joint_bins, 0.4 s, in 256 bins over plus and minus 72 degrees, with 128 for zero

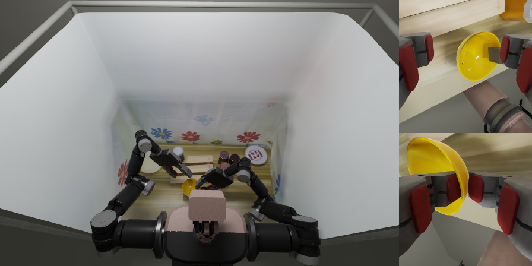R joints -65 111 -138 102 34 -103 -99, 302 37 102, -11 59 -80, -25 -79 -55, 14. L joints -142 -102 111 -87 -49 125 -46, 372 141 173, -14 -45 -88, -19 -86 47, 102. Camera -84 18 1314, 57 2 -82, 2 -100 0

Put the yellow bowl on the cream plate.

125 124 123 135 126 131 131 33 138 126 127 115 128 137 129 255
